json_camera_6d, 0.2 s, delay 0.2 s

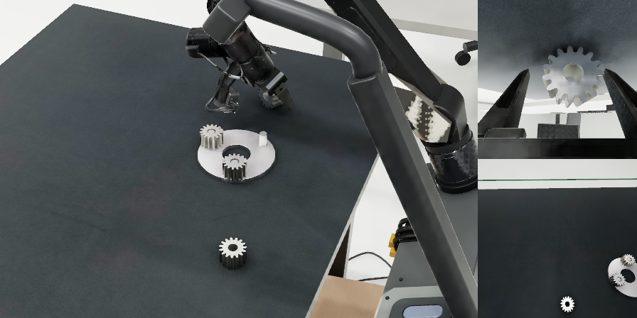R 72 -125 1404, 42 47 77, -58 -52 63, 77. Camera 841, 0 -76 -65
{"arm": {"position": [0.072, -0.125, 1.404], "rotation": [-0.700, 0.712, -0.056, -0.578, -0.518, 0.630], "gripper": 0.077}}

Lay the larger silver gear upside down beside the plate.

{"arm": {"position": [0.082, -0.130, 1.401], "rotation": [-0.762, 0.631, -0.146, -0.561, -0.531, 0.635], "gripper": 0.079}}
